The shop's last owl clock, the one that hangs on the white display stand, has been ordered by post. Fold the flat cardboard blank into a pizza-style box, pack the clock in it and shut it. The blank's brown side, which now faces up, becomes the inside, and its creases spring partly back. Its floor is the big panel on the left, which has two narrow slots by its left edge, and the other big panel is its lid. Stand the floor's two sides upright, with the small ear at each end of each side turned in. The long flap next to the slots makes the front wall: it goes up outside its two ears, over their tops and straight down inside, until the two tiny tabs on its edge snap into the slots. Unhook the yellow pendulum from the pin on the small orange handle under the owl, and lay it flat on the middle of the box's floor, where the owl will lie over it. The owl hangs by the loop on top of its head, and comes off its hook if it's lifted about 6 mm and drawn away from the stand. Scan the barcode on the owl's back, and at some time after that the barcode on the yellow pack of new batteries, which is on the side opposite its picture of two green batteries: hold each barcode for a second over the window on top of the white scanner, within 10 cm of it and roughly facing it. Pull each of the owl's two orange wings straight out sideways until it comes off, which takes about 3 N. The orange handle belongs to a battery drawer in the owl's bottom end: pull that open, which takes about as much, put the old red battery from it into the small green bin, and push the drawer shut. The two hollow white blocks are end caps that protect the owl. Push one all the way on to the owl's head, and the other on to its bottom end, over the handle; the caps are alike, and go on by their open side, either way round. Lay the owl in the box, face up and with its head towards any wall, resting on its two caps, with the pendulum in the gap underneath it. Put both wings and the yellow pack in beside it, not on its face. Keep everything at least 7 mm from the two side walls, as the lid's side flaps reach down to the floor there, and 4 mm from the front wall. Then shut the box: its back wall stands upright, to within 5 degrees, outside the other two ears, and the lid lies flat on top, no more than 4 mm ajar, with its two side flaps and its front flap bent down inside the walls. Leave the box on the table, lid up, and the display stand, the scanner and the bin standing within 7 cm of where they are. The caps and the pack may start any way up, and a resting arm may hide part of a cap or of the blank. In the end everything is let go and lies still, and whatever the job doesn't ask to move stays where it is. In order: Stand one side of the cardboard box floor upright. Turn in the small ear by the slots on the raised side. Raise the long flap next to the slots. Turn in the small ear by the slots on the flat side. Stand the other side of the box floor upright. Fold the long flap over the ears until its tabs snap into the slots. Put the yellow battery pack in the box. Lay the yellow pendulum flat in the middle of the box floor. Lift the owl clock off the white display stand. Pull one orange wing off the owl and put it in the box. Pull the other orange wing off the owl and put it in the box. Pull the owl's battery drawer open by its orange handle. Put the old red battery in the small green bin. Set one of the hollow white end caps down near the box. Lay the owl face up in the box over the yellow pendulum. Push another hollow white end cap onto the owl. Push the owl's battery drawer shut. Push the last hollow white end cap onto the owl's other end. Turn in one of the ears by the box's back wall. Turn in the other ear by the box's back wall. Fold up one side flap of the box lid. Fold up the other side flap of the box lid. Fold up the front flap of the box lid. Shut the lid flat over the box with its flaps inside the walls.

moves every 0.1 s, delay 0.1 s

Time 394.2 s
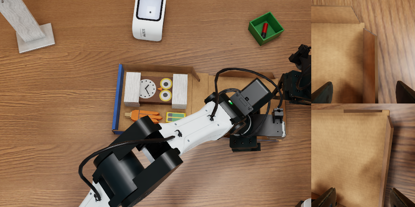C571 R573716325460592503591540495055 L556722299550586493494495400061

hold
L500500500500500500460
L500500501500500500460
L500500501500500500460
L500500501500500500478
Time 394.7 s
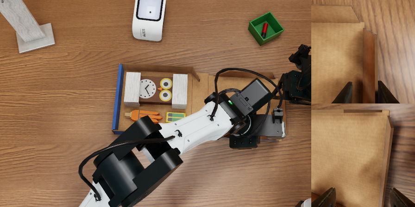C571 R573716325460592503591540495055 L556722299550586493494495400007

L500500501500500500494
hold
hold
hold
R498494501500500506509
R497488501501500512509
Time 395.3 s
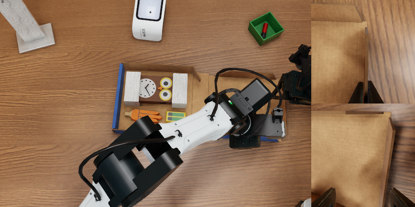C571 R573716325459591502591541494060 L556722299550586493495495400003

R496481503502499518512 L499491500500501493498
R494475510506498521509 L497483500499501486498
R491473513509498522512 L495476497498502480498
R490473514510498522508 L493471497497502478498
R487474513509498519507 L491470498497502477498
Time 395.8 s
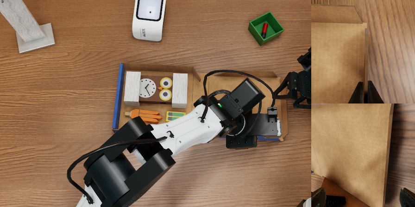C571 R573710322440580500580560490080 L555718299563577493494496400003

R486476514510498516500 L489469498497502477498
R482479513509498512500 L488470498498502478498
R480482512508498510500 L487470498498502479498
R479483511506499507500 L491477498499502486498
R476484510506499506500 L494483497499502492498
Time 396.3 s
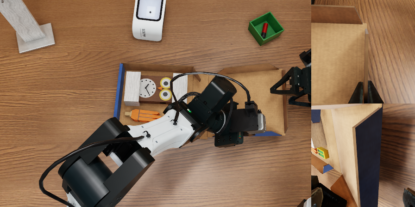C571 R569706324430572503571570492083 L552710300582557491493495400003

R475484509505499505500 L497486498500502496498
R476484506504499504500 L497487498501501497498
R479483505504499503500 L498487498501501497498
R484483505505500503500 L498487498501501497498
R485482505506500502500 L499488499501501497498
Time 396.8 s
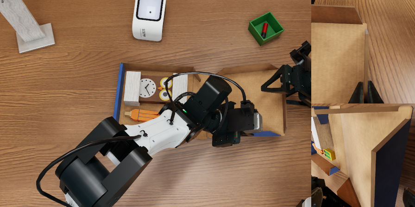C571 R563706325429570501570571492083 L551710299582556489491494401003

R484482504506500502500 L500488501
R482482504505499502500 L501490502
R481482504505499503500 L501492502
R485483504505499503500 L501494502
R488483504505499503500 L501496501
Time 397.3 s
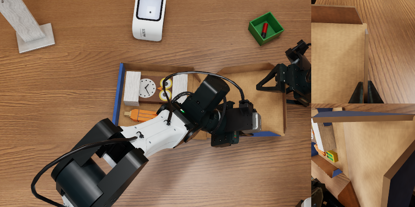C571 R560705326429570502570571491083 L550708299583554489491494401003

R490484504506499502500 L501497501
R490484504506499502500 L501498501
R490484503506498502500 L501498501
R491484503506498502500 L501498501
R493486503505499502500 L501498501
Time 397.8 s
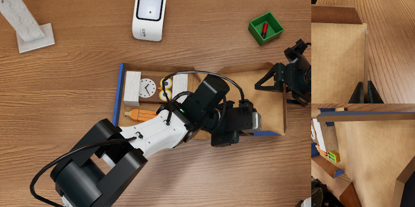C571 R560704326429570503570571492083 L550708299583554489491494401003

R496491503504499502500 L501498501
R497496502 L501499501
R498498501
R498498501
R498498501
R498498501
R498498501
R498499501
R499499501
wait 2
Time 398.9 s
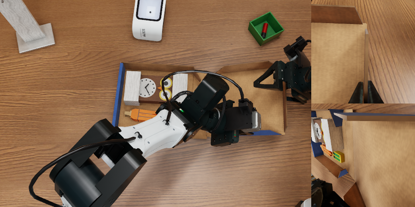C571 R558702326428569505569572495083 L550707299584554490491495401003

hold
hold
L501500501501500500534
L501500501501500500534
L500501500499499501520
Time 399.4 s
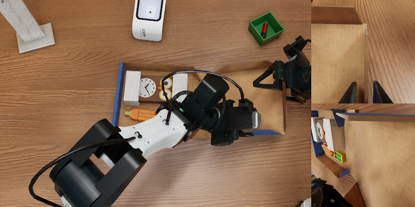C571 R557701327426567505567574497083 L551707300584553490490498401035

R504502500499501497500 L499502500497498501500
R505503499498501497500 L499503500497498501500
R505503499498501497500 L499502500497498501500
R505503499499501497500 L483492503498498501500
R505503500499501497500 L467481506
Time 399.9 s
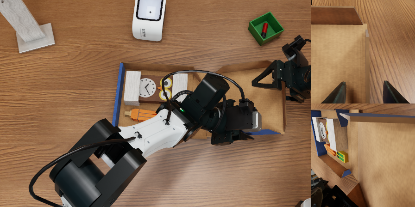C571 R557701327426567505567574497083 L550707299584554490490497401035

R504502500 L451470509
R503502500 L441467509
R502501500 L438474506502502499500
L438480504502504499500
R496488500 L440481505502505498500
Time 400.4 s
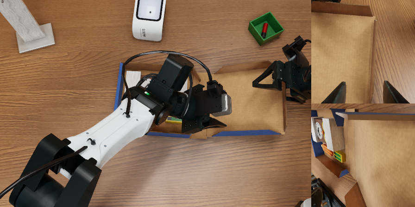C571 R558701326427569504569573495083 L527694305582556492496492400035

R490476500500502500500 L442478507504506497500
R482466501 L444471513506505495500
R475462501 L445467516507504494500
R467461501 L444475520501498495500
R462462502499501502500 L443485523494493497500
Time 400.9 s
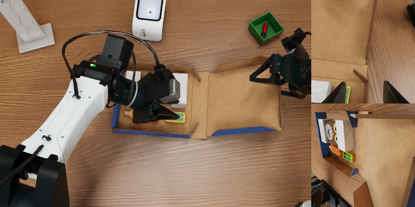C571 R552690327429570507570572496083 L500685309582557490500483401035

R456463502498502502500 L445502525482486500489
R452464502497502503500 L447516525473480502489
R449469502496502503500 L451523524467476503488
R447473504496502502500 L453525522463473505493
R446479504496503502500 L454527521459471506490
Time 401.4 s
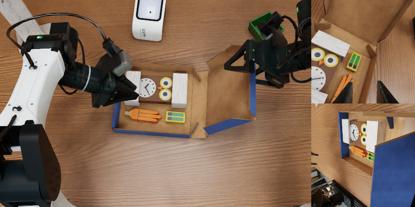C571 R533676328428569507569572498083 L477686320582557495527453416019

R445484504496503501500 L453528520456470506493
R445490503495503501500 L452529519455469506492
R445494503495503500500 L452529519455469507495
R447503504494503500500 L457540516458472506492
R448511506493503499500 L462550514462475506495
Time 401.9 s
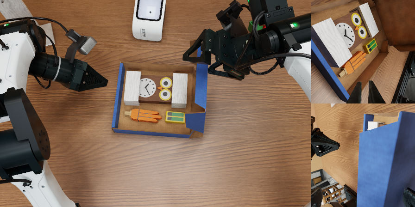C571 R510668330426567509567574501083 L458695330580560497556424466000

R454523507492503498500 L476557505472483504500
R458528506493503498500 L488556500482490502500
R463531506494503497500 L497538495489496501500
R465533505494503497500 L500525489489498499500
R468536504494502497500 L501517489491499499500
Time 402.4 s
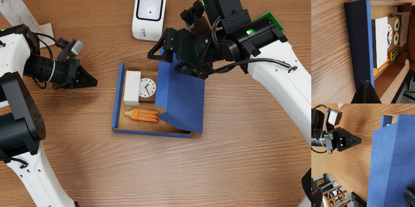C571 R493672332425566509566575499083 L452709333578563497562423488000

R470537503494502497500 L501515490493499499500
R473539502494501496500 L501515490493499499500
R475541501494501496500 L501515489493499498500
R476543502495501496500 L500512492494500499500
R478543501496501496500 L500508495496500499500
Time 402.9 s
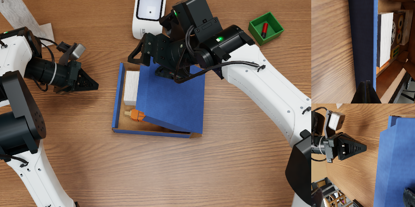C571 R482680334425566510566575497083 L452712331578562494562422493000

R480546499495500496500 L499503498
R482549498494500496500
R488545496494500495500
R494539494493500494500
R498532494494500495500
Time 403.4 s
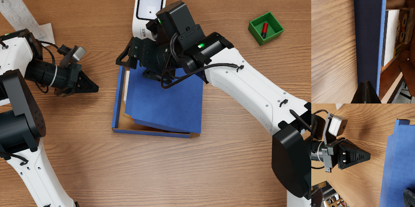C571 R476686335425565510565576497083 L452713331578562493561421494000

R498528495495500495500
R498528495495500495500
R498528495495499495500
R499525495496499496500
R500516496498500497500
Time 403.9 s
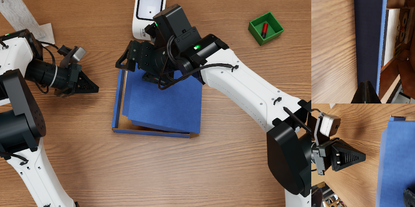C571 R476691334427568508567574494083 L452713331579562493561421495000

R501506498
hold
hold
hold
R497507501500499501500
R493514502
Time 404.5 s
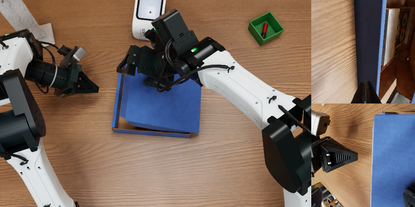C571 R476693334428569508568573494083 L452713331579561493561421494000

R491521501
R491525498498498499500
R492522498
R493519499
R494517500
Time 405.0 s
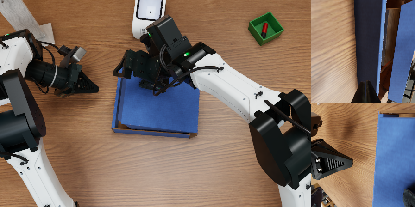C571 R472701334427568507568573496083 L452713331579561493561421494000

R494517500
R495518500
R496518499
R498513499
R499508499
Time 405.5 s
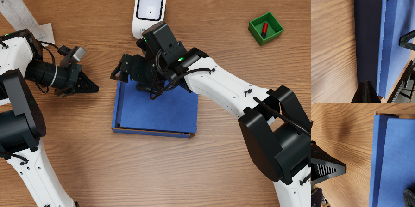C571 R470706335427568507568573496083 L452713331579562493561421494000

R511496497498500500486
R521486496499500501486
R525478497499500502494
R533475497501500503483
R540476500503500505483
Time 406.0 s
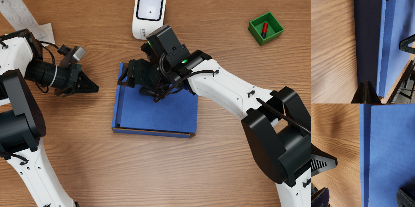C571 R476707332429570504570571493061 L452713331579562493561421494000

R545476499504499506492
R532475500504498507500
R530476499505497507482
R533479497505497507482
R539481495505497507492
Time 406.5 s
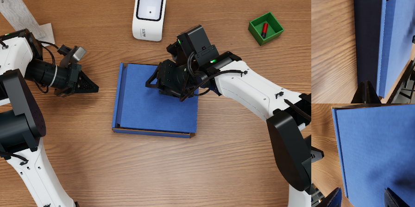C571 R491708330429570504569571491036 L452713331579562493561421494000

R532480499505498507500
R532480499505497507483 L505502499
R534481496505496507483 L510505498
R540483494505496507492 L514507497501500500500
R532482497506497507500 L514505494
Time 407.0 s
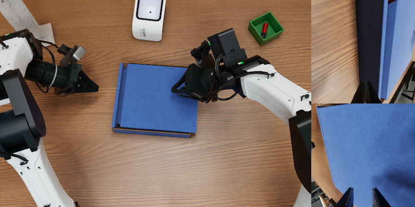C571 R507709328427568504568573490019 L452715332578562495562422492000

R530483497506497507487 L516503493
R533484495506497507487 L517503495
R537486494505497507500 L518504495
R528485498506497507500 L515500495
R517492500508496507496 L514500495499498499500
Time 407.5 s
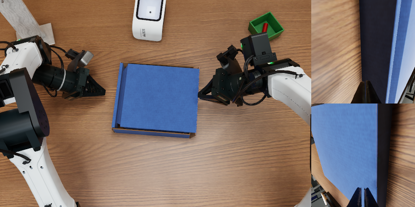C571 R522710326426567505566574489003 L456719331578562494562422493000

R510499500507496506500 L514501495
R508504499505497506500 L515501494
R507503501504499505500 L513497495
R505506501502499505500 L510493497
R503506500501499504500 L507491498
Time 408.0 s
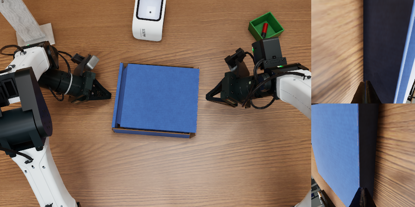C571 R524713326424565506565576495000 L459722329579562494561421496000

R503506501500499504500 L507491498
R503505500500500504500 L507491498
R503504502501500504500 L507491498
R502504501500500504500 L505491499
R502504501500500504500 L502493500
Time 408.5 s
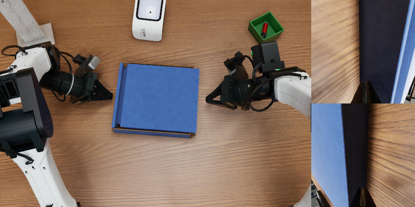C571 R525718326424565506565576496000 L460721329579561494561421495000

R502503501500500504500 L501497500
R502499501500500504500
R502497501500500504500
R502495502501500504500
R502495501501500504500
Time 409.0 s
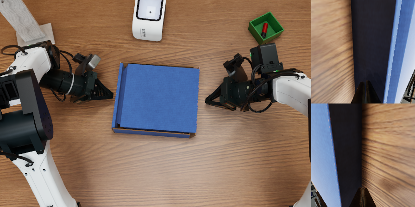C571 R525719325424565505565576495000 L461720329579561495561421495000

R502495501501500504500
R502495501501500504500
R502495502501500504500
R501496501
R500498500
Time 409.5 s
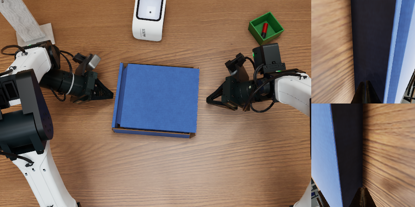C571 R525719326423563506563578496000 L461720329579561495561421495000

hold
hold
hold
hold
R496500499 L502500500
R492500498 L505500499
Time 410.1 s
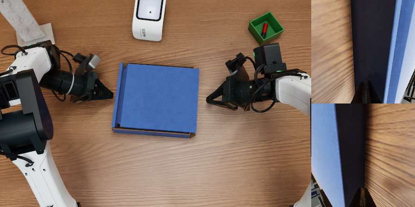C571 R525718326422562506562579497000 L461720329579561495561421495000

R487499497 L509499499
R483498496498502499500 L511498499499500500500
R479497495 L511497500
R480497496498502499500 L509497500
R485495499499502498500 L509498499
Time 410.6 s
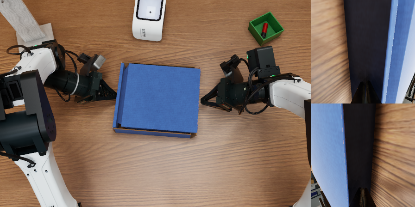C571 R520719325420560506560580496000 L464720329578562494562422494000

R488495500499502498500 L509498499
R486493500 L510498499
R484492500 L511498498
R484491500 L511498498
R482490499 L513498498498501498500
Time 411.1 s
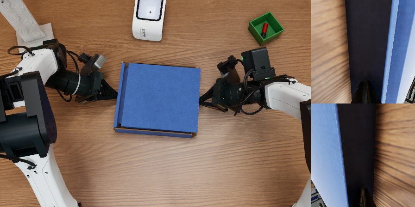C571 R519720326423563508562578492000 L464720329577564496563423495000

R479489499 L515498498498502497500
R480489499502498501500 L515498498499502497500
R482489498501497502500 L515498498499501497500
R484489498501497502500 L514498498499501497500
R484489498502497502500 L514497498499501496500
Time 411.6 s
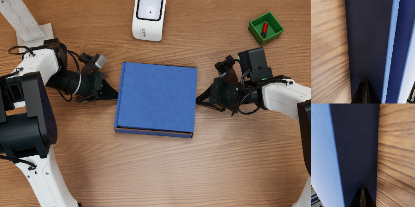C571 R518720326423563509563577492000 L464720329576565496564424495000

R484489498502497502500 L514497498498502496500
R485489498502497502500 L514498497498502496500
R485489498502497502500 L514498499499502496500
R484489498502497502500 L514498499499502496500
R484489498502497502500 L514498499499502496500
R484489498502497502500 L514498499499502496500
R485489498502497502500 L514498499499502496500
R485489498502497502500 L514498499499502496500
R491489498502497501500 L507498500499502496500
R498490497502497501500 L500498500499502496500
R504490497502497501500 L494498501500502496500
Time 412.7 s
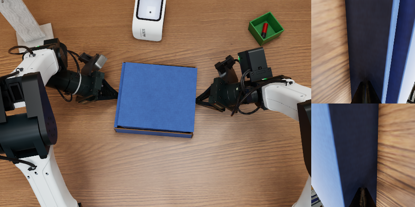C571 R518721325423564508563577491000 L464720328576564494564423495000

R509490498503497502500 L487499505501501496500
R512486500504497502514 L486494506501500497500
R516484501504498501506 L484489506
R516470502505498501511 L491480505
R516455504507498501508 L496471506
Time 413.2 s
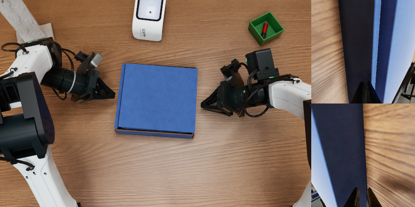C571 R524720321423564502563577487009 L462715327578562492562421496000

R516444509510499502521 L510476506503500500500
R515441513512499502515 L521482507505500500500
R511452512510498501507 L523489505503499500500
R509458510509498501511 L523498498
R509463508508498501510 L517504497496498499500
